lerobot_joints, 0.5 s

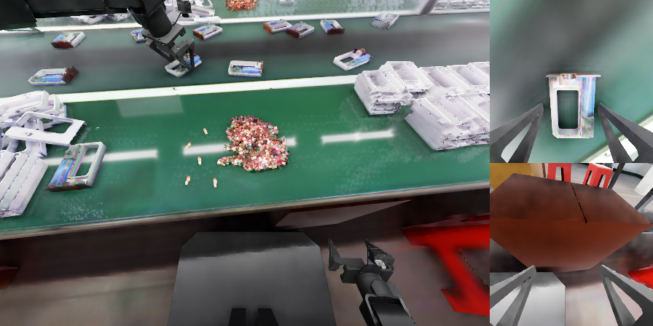R joints 55 7 -8 -116 -3 -1 3, 243 -284 -255, 86 -9 -51, -2 -99 15, 99. L joints 100 -33 -112 66 103 -5 -64, 715 218 12, 21 -15 -97, -57 -82 0, 84. Torso joints 200. Base. Camera 219 25 265, 50 0 -87, 0 -100 0
{"right_j1.pos": 54.6, "right_j2.pos": 6.9, "right_j3.pos": -8.2, "right_j4.pos": -115.7, "right_j5.pos": -2.9, "right_j6.pos": -0.8, "right_j7.pos": 2.5, "right_grip.pos": 99, "left_j1.pos": 99.7, "left_j2.pos": -33.5, "left_j3.pos": -111.9, "left_j4.pos": 65.9, "left_j5.pos": 103.3, "left_j6.pos": -5.0, "left_j7.pos": -63.5, "left_grip.pos": 84, "t1.pos": 200.0, "forward.pos": 0.0, "left.pos": 0.0, "turn_left.pos": 0.0}

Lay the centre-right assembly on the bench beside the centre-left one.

{"right_j1.pos": 54.6, "right_j2.pos": 6.9, "right_j3.pos": -8.2, "right_j4.pos": -115.7, "right_j5.pos": -2.9, "right_j6.pos": -0.8, "right_j7.pos": 2.5, "right_grip.pos": 99, "left_j1.pos": 99.7, "left_j2.pos": -33.5, "left_j3.pos": -111.6, "left_j4.pos": 66.2, "left_j5.pos": 103.3, "left_j6.pos": -4.5, "left_j7.pos": -63.5, "left_grip.pos": 47, "t1.pos": 200.0, "forward.pos": -0.2, "left.pos": 0.0, "turn_left.pos": 0.0}
